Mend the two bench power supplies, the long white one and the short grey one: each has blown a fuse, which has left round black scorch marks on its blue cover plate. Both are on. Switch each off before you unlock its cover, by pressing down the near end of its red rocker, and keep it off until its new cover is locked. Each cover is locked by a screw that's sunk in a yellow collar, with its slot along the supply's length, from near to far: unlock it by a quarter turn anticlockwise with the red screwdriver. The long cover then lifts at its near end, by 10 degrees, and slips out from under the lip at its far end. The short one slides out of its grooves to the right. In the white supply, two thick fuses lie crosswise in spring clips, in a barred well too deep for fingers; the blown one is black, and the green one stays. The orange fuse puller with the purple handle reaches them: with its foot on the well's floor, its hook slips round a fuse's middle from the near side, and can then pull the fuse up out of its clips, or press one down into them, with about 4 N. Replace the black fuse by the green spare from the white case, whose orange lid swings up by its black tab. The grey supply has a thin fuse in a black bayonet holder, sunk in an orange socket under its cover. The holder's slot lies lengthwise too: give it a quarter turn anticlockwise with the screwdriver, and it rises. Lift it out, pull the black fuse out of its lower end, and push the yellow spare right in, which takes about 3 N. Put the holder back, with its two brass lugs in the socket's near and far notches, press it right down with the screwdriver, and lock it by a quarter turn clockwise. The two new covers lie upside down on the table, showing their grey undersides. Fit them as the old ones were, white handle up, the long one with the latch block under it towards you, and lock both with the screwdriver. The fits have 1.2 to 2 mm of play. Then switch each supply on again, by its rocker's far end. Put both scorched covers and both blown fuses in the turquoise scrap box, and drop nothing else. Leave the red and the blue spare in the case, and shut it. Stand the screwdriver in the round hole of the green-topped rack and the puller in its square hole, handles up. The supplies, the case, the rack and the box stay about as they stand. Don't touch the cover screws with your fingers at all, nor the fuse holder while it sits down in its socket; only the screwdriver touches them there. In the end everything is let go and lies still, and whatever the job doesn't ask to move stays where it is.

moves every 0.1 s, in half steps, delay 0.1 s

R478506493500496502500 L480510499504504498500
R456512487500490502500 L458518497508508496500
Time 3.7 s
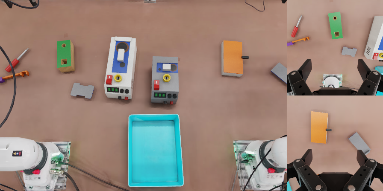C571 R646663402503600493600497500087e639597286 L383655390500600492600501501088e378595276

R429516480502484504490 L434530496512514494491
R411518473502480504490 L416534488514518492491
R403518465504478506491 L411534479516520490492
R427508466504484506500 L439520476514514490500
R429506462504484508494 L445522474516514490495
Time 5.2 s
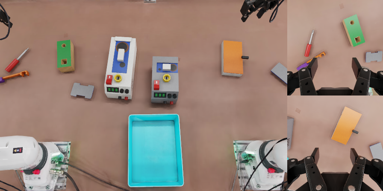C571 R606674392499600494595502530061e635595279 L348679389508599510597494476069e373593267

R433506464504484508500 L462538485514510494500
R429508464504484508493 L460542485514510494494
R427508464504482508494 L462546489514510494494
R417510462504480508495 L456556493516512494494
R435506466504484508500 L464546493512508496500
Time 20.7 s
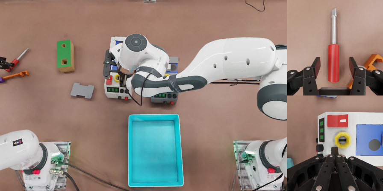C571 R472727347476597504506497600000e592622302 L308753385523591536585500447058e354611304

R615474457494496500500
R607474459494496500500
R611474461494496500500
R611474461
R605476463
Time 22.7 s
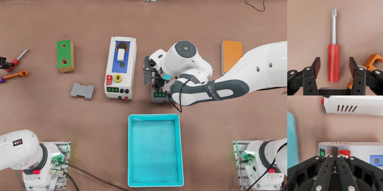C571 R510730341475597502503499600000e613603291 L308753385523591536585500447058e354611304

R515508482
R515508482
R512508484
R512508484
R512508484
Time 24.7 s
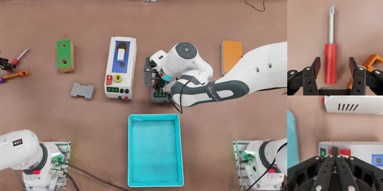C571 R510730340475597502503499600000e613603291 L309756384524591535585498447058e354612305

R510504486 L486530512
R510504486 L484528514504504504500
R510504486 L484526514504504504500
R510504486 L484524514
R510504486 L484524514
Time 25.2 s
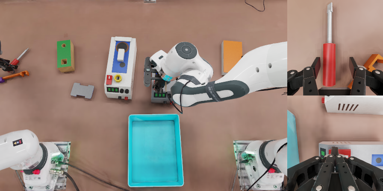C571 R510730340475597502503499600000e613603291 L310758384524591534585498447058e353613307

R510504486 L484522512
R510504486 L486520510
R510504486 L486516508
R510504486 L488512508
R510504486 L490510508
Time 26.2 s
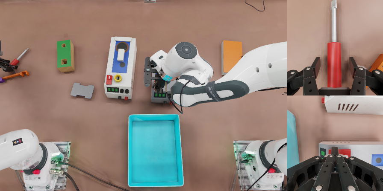C571 R510730340475597502503499600000e613603291 L307761385523591536584500446050e352615308

R510504486 L502498500500500500460
R510504486 L502498500500500500474
R510504486 L502498500500500500474
R510504486 L502498500500500500474
R510504486
R510504486
R510504486
R510504486
R510504486
R510504486
R510504486
R510504486
R510504486
R510504486
R510504486
R510504486
R510488486 L502484498
R510472486 L502470498
R512440488 L502440498500498498490
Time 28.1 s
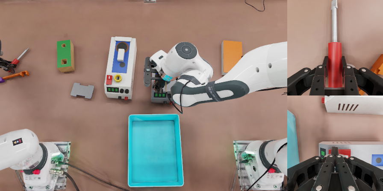C571 R510730340475597502503499600000e613603290 L307761386523591536584500446026e352614308

R514408490 L506414498
R536408513498500504514 L520406495490492492490
R557420532500500508500 L536408489484486484490
R571444540500500510500 L544422485481484479490
R585472544500502510496 L547442483481482479490
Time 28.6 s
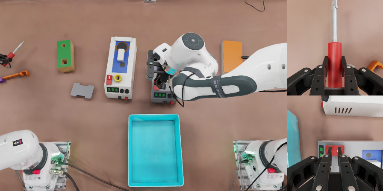C571 R515721345471596501503500600014e617600287 L309747390525590535587495451026e355610303

R585490542500502510495 L545460483479482479490
R581496544502502512495 L545472483477480479490
R561492532504502510500 L535480483480486483490
R561492532504502512504 L530478487480486483490
R565490536504502514505 L530476491481484481490
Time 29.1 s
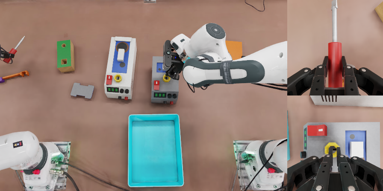C571 R528723355465594501504501600009e621599286 L317742390531590531591481462026e358607301

R575490542504502514500 L532472493479482479490
R563486534504502510500 L524474493480486485490
R565486534504502510500 L524474493480486485490
R565486534504502512500 L526472493478484483490
R575490538504502514500 L532470495477482481490
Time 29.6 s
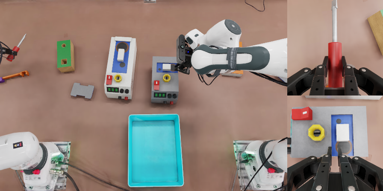C571 R539726364458591502505500600013e624599288 L323738392538588527591469474026e359607301

R563486530502502512500 L522474493478486485490
R565488528502502512509 L522474493478486485490
R565488526502500514509 L524474491476486485490
R569490528500500516507 L528474493474484483490
R555486520500500514500 L522478491476488487490
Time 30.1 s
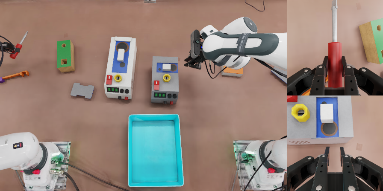C571 R551728372454588504506498600022e626599289 L328735393544586524590458486026e359607301

R557486522500500514504 L522478493476486487490
R559488522500500516500 L522478493474486487490
R567490524499500518500 L526478493470484485490
R553490520500500516500 L518482491474488489490
R555490522500500516500 L516484492474486489490
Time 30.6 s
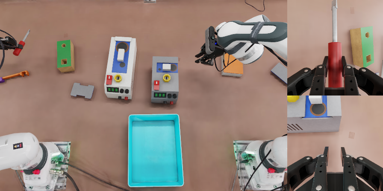C571 R567730378448585505507498600026e630599291 L335730395551584519585447501026e360607301

R555492524499500518500 L518486493472486489490
R561496528499500520500 L522484493468484487490
R547496523499500518500 L516490492472488491490
R549496525499500518506 L514490494472488491490
R551494530499500520506 L516492494470488491490
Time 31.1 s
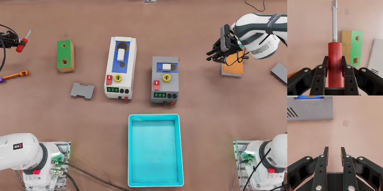C571 R582733382444583505508499600026e634600293 L341725397557581516580441515026e361607302

R557492536501500522505 L520490497466486489490
R543488535501500520500 L512496496470490491490
R547490535501500520500 L512496496470490493490
R549492535503500522500 L514494496468488491490
R559492536503500522500 L518492497466486491490
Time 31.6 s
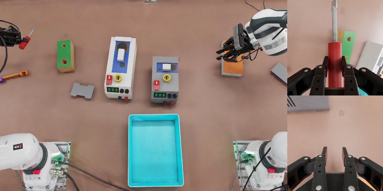C571 R594735385440580505508500600032e638601296 L346722398562578512573438527026e361608303

R547490533503500520500 L512494496470490493490
R551490532503502522505 L514494498470490493490
R555490532503500522505 L518492499468490491490
R565492530503500522505 L522490501466488491490
R551490530503500520500 L514494500470490493490
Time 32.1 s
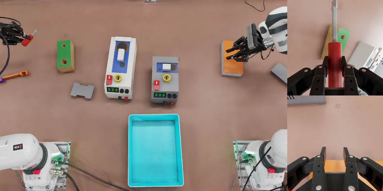C571 R609738388433574506509500600036e645604301 L352719399567574506565438543026e361609305

R555492526503500520500 L516494502470490493490
R559492524503498520500 L520492503468488491490
R569494520503498520500 L524488503464486489490
R557492520504498516500 L518492505470488491490
R564494516504496516505 L520490507470488491490
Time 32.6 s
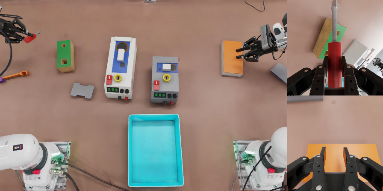C571 R623740390428568508512501599036e651607305 L357715400571571501558441556026e361611307

R568494512503496518500 L524488509468488491490
R576494512503496518500 L530486509466486489490
R562492512504496516500 L524490509472488491490
R568494512504496516500 L524490509470488491490
R570496512503494518500 L526488509466488491490
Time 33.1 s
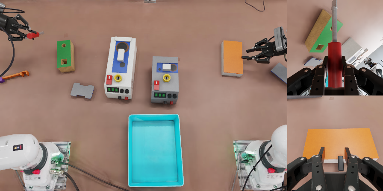C571 R637742389423563509513501599041e659611308 L362712402574567497551447568026e361613309

R578496510505494518500 L530484509464488491490
R564494512506496516500 L522490509470490493490
R540510515506496516500 L528486511464488491490
R516524516504496516500 L538480513456486489490
R485526518504494512500 L546474515448484486490
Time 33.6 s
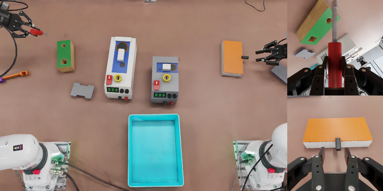C571 R648746389419558510514501599041e665616312 L368709403578562492543455578026e361615312

R467520521504494510500 L550474517444484488490
R469504521506496508500 L549476519444484488490
R477488525506496506500 L549476519442484488490
R485478526506498504500 L548486517442484488490
R491476526506500504500 L548494517442484488490
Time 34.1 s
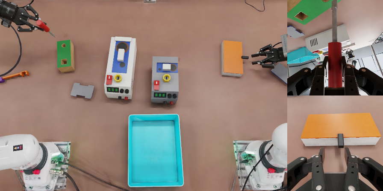C571 R646752389417556508511503599041e668621315 L380701407585550484529480594026e361620317

R491476524506500504500e508500494 L532518511454490493490
R489478522506500504500e510500494 L518534507468494495490
R491480520506500504500 L506542502478498497490
R498486512 L500538500482498497490
R504492504 L498530498484498500490
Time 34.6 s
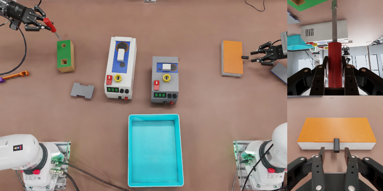C571 R644750392417555508510500599041e668621315 L385706409588543481524494597026e361626321

R504496500 L496524498486500500490
L496520498488500502490
L496522500490500502490
R496500498 L496524500490500502490
R496500498 L496522500490500502490
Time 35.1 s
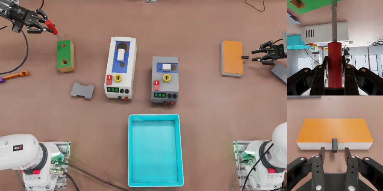C571 R645749392416554510511500599041e669621315 L385709409588542480524496597026e360628323

R498500496 L496518500492500502490
L496514502492500502490
L496512502492500502490
L494510502492500502490
L494510502492500502490
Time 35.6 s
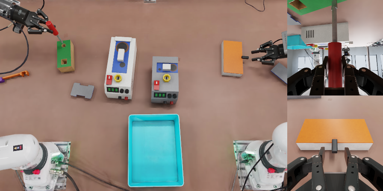C571 R644749392416554509511500599041e669621315 L385710409588542480524497597026e360628323

L496510500492500502490
L496506498494500500490
L496502496
L496498494
L496494494
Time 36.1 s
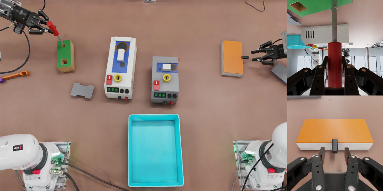C571 R644749392416554509511500599041e669621315 L385712409588542479523500597026e360630325

L496494496
L498496496
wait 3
L500498498
L498498500502500500490
L498502500
L498504500
L498508500
L498512500
L498514500
L498518500
L498518500
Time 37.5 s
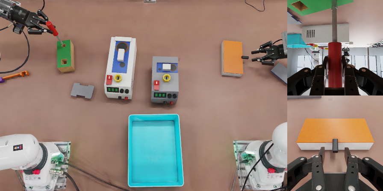C571 R645749392416554509511500599041e669621315 L384711409588541479523500597026e360630325

L498516500
L498514502
L498512502
L498510502
L498508502
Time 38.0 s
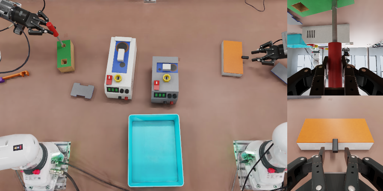C571 R645749392416554509511500599041e669621315 L384713409589541478523500597026e359631325

L500506502
hold
hold
hold
hold
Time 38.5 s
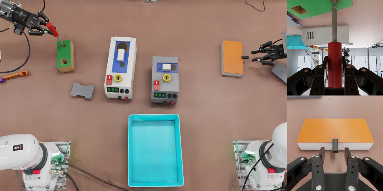C571 R645749391416554509511500599041e669621315 L384714409588542479523499597026e359631325

hold
L502506500
L502512500
L502516500
L500518500
L500518500
L500518500
L500516500
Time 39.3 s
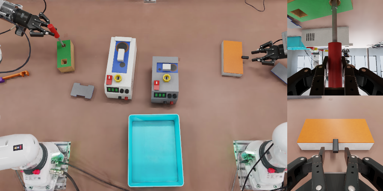C571 R644749391416554509511500599041e669621315 L384717409588542479523499597026e359632326

L500512500
L500506500
hold
hold
hold
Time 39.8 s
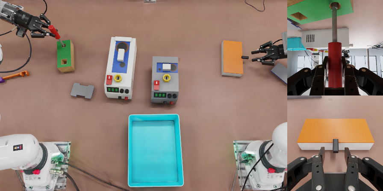C571 R644749391416554509511500599041e669621315 L384718409588542479523499597026e359633326

L498504500502500498490
L498508498502500496490
L494518498504500492490
L492526496504500490490
L492530496504498488490
L492530498504498488490
L496520500502498490490
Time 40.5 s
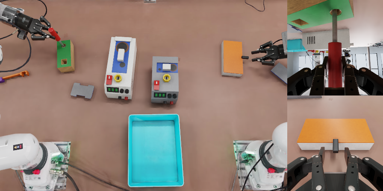C571 R644749391416554509511500599041e669621315 L382723408590539480524495597026e357635327

L496516500502498490490
L496512502504498490490
L496508502502498490490
L496508502504498488490
L494508502504498488490
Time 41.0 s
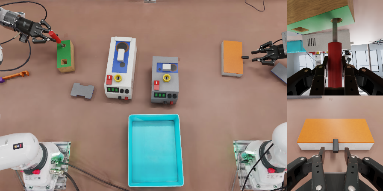C571 R644749391416554509511500599041e669621315 L382726407591536481524492597026e356638328

L492506502504498488490
L494502502502498488490
L496498502502498490490
L496498502500498492490
L498498502500500494490
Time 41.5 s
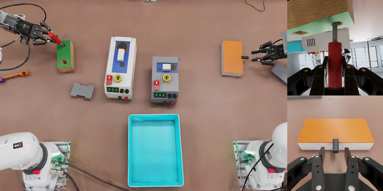C571 R644749391416554509511500599041e669621315 L381728407593533482523488597026e354639328

L498498502
L498498502500500494527
L498498502498500494527
L500498504498500496527
L500496504500500496519
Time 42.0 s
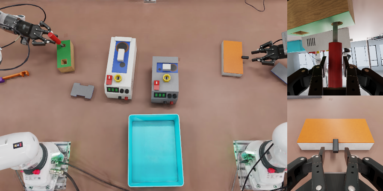C571 R644749391416554509511500599041e669621315 L381728406593532482523488597047e354640328

L500496506500500498506
L500496504
L500498502
L500498502
hold
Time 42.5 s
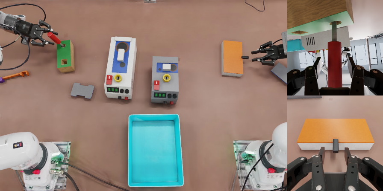C571 R644749391416554509511500599041e669621315 L381727407593531482523487597053e353641329

hold
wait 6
L486496502
L472490503
L446478508504500506500
L426470514508502510500
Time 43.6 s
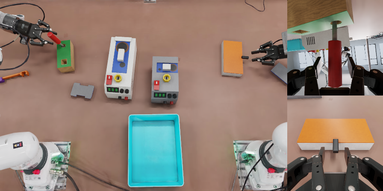C571 R644749391416554509511500599041e669621315 L378726407593531482522488597053e353641328

L438476510508502508500
L456476503515506518500
L476480495523510529500
L494478488531514537500
L504472484537516545500
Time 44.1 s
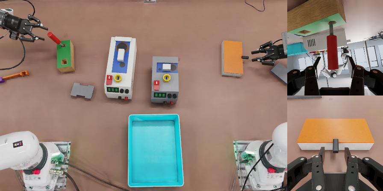C571 R644749391416554509511500599041e669621315 L370722411591538485523482596053e352639327

L511468474539516547500
L513466466539516547500
L513468460537518545500
L509470458537520545500
L507474458535520545500
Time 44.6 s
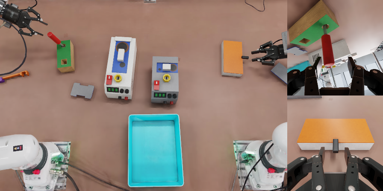C571 R644749391416554509511500599041e669621315 L372715412575565490538469587053e363622318

L505476458535522545500
L505474458535524547500
L505474460533526547500
L505470460531528547500
L505470462531528547500
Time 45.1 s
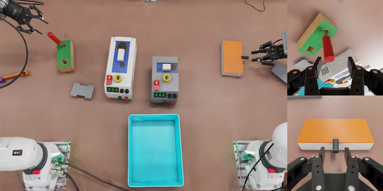C571 R644749391416554509511500599041e669621315 L373711410557582496554467577053e371610307

L503470464529530547500
L501468464529532549500
L501472466527532549500
L503474470525530549500
L507494474521524539500
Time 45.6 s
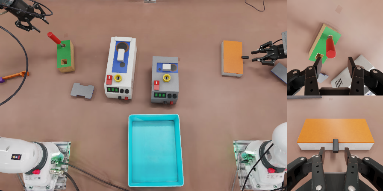C571 R644749391416554509511500599041e669621315 L375706408528596503576476561053e376602295

L507512478515518528500
L505524480511516522500
L500528484509512518500
L498516488510510514500
L500510490508508512500
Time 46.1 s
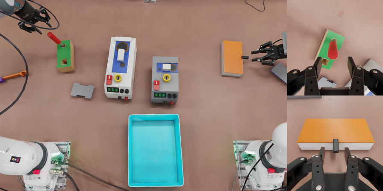C571 R644749391416554509511500599041e669621315 L376710407518598507582481555053e378600291

L500508492506508510500
L500508492506508508500
L500512494506508508500
L500514496506508508500
L500510498506508508500
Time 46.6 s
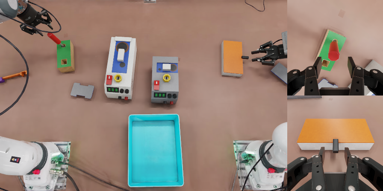C571 R644749391416554509511500599041e669621315 L377712406517598507582482554053e378600291

L500506498506508508500
L500502500506508508500
L500502500506508508500
L498502500506508508500
L500514502504508508500
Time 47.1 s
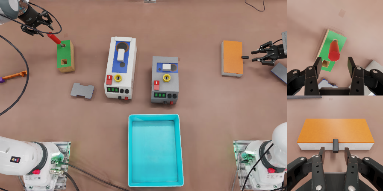C571 R644749391416554509511500599041e669621315 L377713406517598507582482554053e378600291

L502524502502508506500
L502532502502506504500
L500540504502506504500
L500542504502506504500
L502540504500506502500
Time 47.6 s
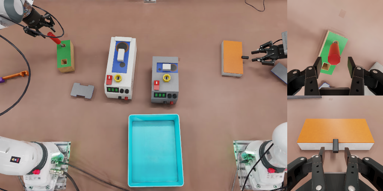C571 R644749391416554509511500599041e669621315 L377718406514599508583484553053e379600293

L502530504
L502524506
L502520508
L504518508
L504514508
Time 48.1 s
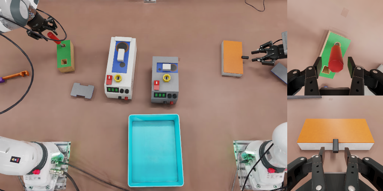C571 R644749391416554509511500599041e669621315 L378723406513599507584485552053e380602296

L504512506
L504512506
L504510506
L504510506
L504510506
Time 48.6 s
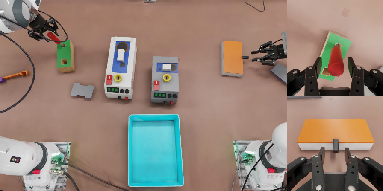C571 R644749391416554509511500599041e669621315 L378725406512599507584486552053e380602297

L504508506
L504506506504504498500
L506504504504504496500
L506502504
L506502502
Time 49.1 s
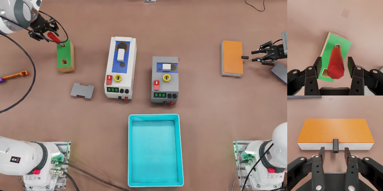C571 R644749391416554509511500599041e669621315 L378726407512599507584486552053e380603297

L504502502
hold
L502500502502502498460
L500500502500500500460
L500500500500500500460
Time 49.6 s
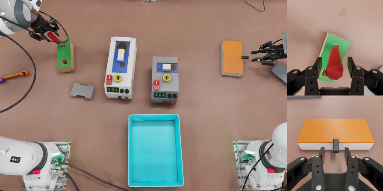C571 R644749391416554509511500599041e669621315 L378726407514599508585484550036e380603297

L500500500500500500465
L500498500500500500473
L500498500500500500474
L500498500500500500474
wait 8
R492508504
R484514504
R476520505
R472524505
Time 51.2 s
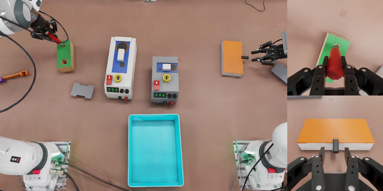C571 R644749391416554509510500599041e669621315 L378726407514599508585484550027e380603297

R474524505
R476528505
R476530505
R478530505
R480528505
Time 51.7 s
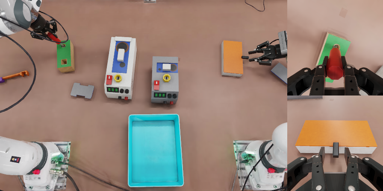C571 R640750392416554508510501600041e668621316 L378726407514599508585484550027e380603297

R482528505e514514504
R484526506e516512504
R486522504
R490520502
R494518500
